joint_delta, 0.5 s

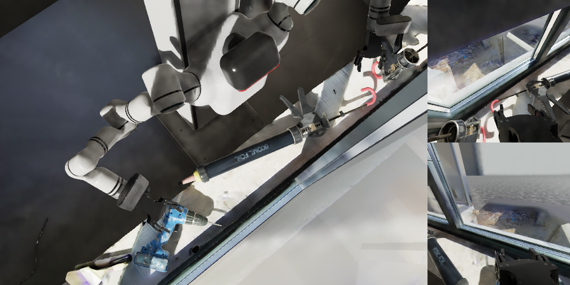R joints -20 102 -23 -99 -90 -106 118, 232 -422 247, 76 31 -57, 37 -93 -1, 64. L joints 11 -87 36 112 99 112 -137, 239 401 241, 50 -25 -83, -54 -84 -7, 64. Camera 373 -369 1495, -19 15 -97, 62 78 0

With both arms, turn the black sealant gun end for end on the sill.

R529455437500483454509500 L443469692454528440925500
